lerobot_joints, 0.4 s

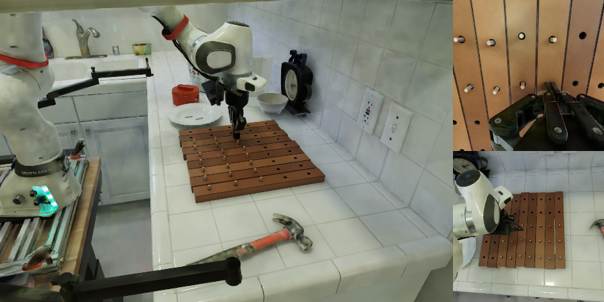R joints -9 16 13 -122 -6 139 7, 572 46 35, 0 0 -100, -2 100 0, 5. Camera 344 -796 500, 19 83 -52, 97 -23 0
{"j1.pos": -8.7, "j2.pos": 16.4, "j3.pos": 13.3, "j4.pos": -122.2, "j5.pos": -6.0, "j6.pos": 139.1, "j7.pos": 7.1, "grip.pos": 6}

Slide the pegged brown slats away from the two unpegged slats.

{"j1.pos": -9.6, "j2.pos": 16.5, "j3.pos": 12.6, "j4.pos": -122.6, "j5.pos": -5.8, "j6.pos": 139.7, "j7.pos": 5.3, "grip.pos": 0}
